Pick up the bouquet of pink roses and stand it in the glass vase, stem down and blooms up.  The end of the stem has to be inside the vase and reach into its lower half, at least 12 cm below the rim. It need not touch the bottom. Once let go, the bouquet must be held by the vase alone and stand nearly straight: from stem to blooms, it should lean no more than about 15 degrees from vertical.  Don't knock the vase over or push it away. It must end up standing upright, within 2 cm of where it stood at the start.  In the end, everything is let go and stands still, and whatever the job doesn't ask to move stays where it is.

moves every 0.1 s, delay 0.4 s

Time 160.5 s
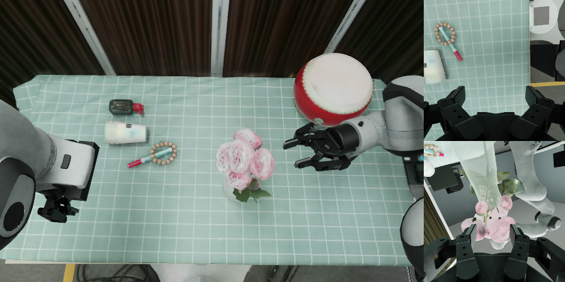C569 R548667310406488468534472410048e586592252 L433650285501600497491497400085e423563169

R498499501
R498499500
R498499500
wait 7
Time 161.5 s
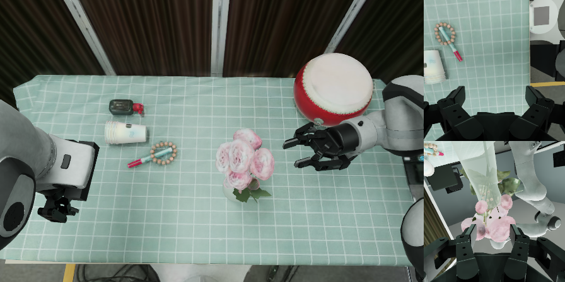C569 R547666310406488467535473410048e586592252 L433650285501600497491497400085e423563169

hold
hold
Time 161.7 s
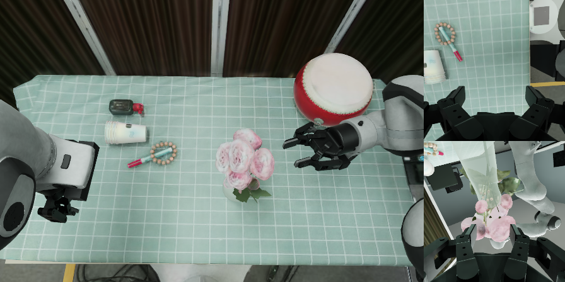C569 R547666310406488467535473410048e586592252 L433650285501600497491497400085e423563169

hold
hold
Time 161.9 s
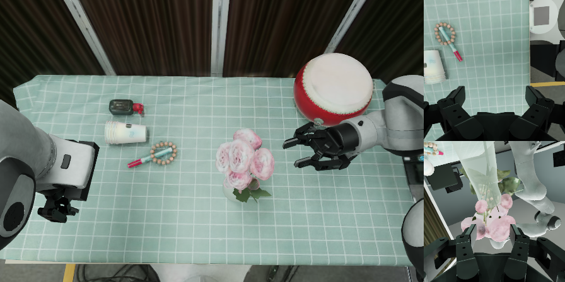C569 R547666310406488467535473410048e586592252 L433650285501600497491497400085e423563169

hold
hold
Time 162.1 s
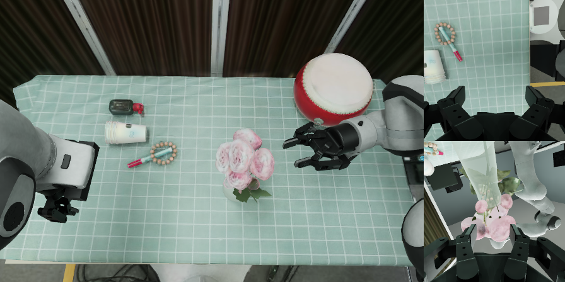C569 R547666310406488467535473410048e586592252 L433650285501600497491497400085e423563169

done
